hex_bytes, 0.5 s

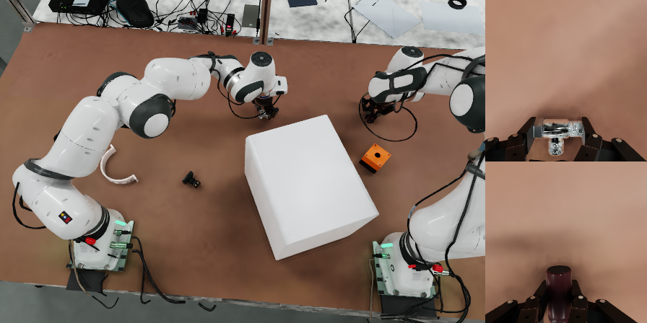R 555 1117 755, -1 100 -2, 97 1 -23, 31. L 104 1118 767, 12 99 7, 73 -4 -68, 58. Camera 1134, 1 90 43, 100 -1 0

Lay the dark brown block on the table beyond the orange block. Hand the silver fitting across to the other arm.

8018078037F780F8046418098007FE8007F37FA177
